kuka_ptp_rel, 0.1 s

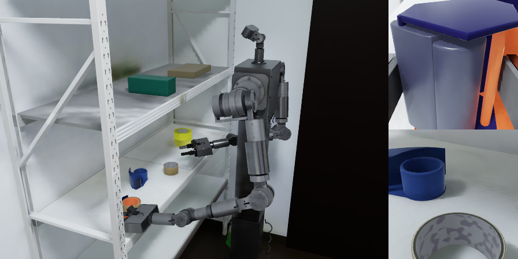R joints 84 -98 -119 -88 0 5 -10, 385 50 131, 86 50 -14, 50 -86 0, 80. L joints 104 75 -92 -79 1 -13 -17, 436 614 40, 98 1 -20, 1 -100 0, 40. Camera -332 1656 900, 35 -87 -34, -93 -37 0

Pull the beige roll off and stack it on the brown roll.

L: PTP_REL {A1 0.29, A2 0.00, A3 -0.08, A4 -1.36, A5 0.12, A6 1.12, A7 -0.14}
L: GRIP(0.0)
